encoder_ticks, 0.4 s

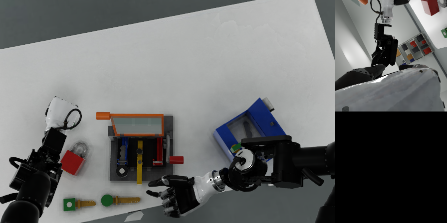R joints 69 -34 -16 104 79 -6 -22, 260 42 202, 42 91 4, -46 25 -85, 23, tips -19 118 200, -20 167 220, -32 110 174, -53 115 167, -72 125 156. L joints -63 13 29 -36 92 11 2, 526 243 35, 1 7 -100, 84 -53 -3, 53, tips 29 105 190, 31 192 199, 39 126 148, 60 131 142, 81 134 135. Camera 170 16 1276, 25 -6 -97, -24 -97 0
2830,1667,1866,3226,2944,1976,1803,23,-19,118,200,-20,167,220,-32,110,174,-53,115,167,-72,125,156,1326,2195,2375,1644,3097,2176,2065,53,29,105,190,31,192,199,39,126,148,60,131,142,81,134,135

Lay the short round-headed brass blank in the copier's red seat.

2830,1667,1866,3226,2944,1976,1803,28,-19,118,200,-20,166,220,-32,110,174,-53,115,167,-72,125,156,1377,2143,2369,1759,3092,2202,2012,60,29,106,190,31,192,199,39,126,148,60,131,142,81,134,135
